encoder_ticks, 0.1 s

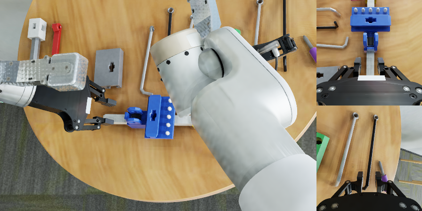R joints 62 8 -77 -46 83 54 -51, 605 -169 35, 46 -35 -82, 22 -85 49, 20. L joints -69 31 93 -57 -32 8 -56, 499 106 54, 1 -51 -86, -100 -1 0, 25. Camera 309 -208 715, 28 31 -91, 10 -95 -29
2758,2140,1169,1524,2993,2666,1462,20,1260,2401,3107,1403,1685,2139,1409,25

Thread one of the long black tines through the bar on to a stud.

2762,2128,1157,1553,2979,2655,1488,19,1260,2401,3107,1403,1685,2139,1409,26
